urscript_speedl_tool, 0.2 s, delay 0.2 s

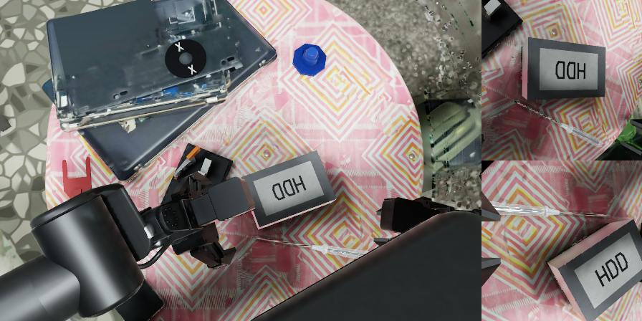R 249 820 61, -41 91 8, 16 -1 99, 39. L -32 784 75, 44 88 16, 34 0 -94, 107. Camera 910, 0 98 21, 100 0 0

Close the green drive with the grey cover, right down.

speedl(in_tool([0.000, 0.000, 0.000, 0.00, 0.00, 0.00]), a=5) # right
rq_move(159) # right
speedl(in_tool([-0.007, -0.002, 0.005, 0.00, -0.02, -0.03]), a=5) # left
rq_move(0) # left
